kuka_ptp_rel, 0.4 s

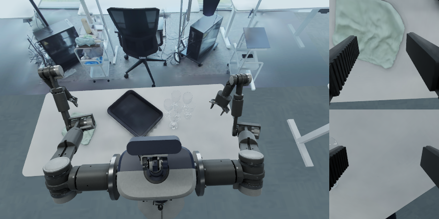R joints -52 67 93 -104 27 144 48, 452 -416 232, -4 1 -100, -69 -73 2, 74. L joints -139 -81 84 -86 -2 137 8, 513 582 271, -1 0 -100, 3 -100 0, 53. Camera -106 -24 1313, 48 -2 -88, -4 -100 0

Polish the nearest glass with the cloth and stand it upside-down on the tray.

L: PTP_REL {A1 0.80, A2 0.87, A3 -0.26, A4 2.47, A5 -0.65, A6 -3.17, A7 1.40}
L: GRIP(54.7)
